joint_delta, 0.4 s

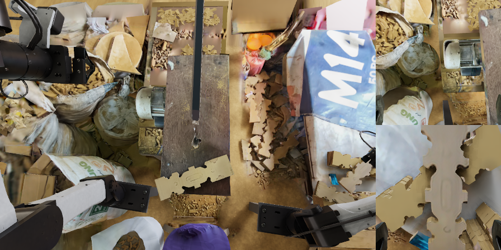R joints -60 161 92 -11 -4 -19, 235 -660 162, 14 -12 -98, -65 -76 0, 93. L joints 14 77 98 -84 5 10, 270 322 708, 46 3 -89, 4 -100 -1, 98. Camera 58 -2 1123, 26 11 -96, 14 -99 -7

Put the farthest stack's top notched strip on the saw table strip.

R492601586512497481493
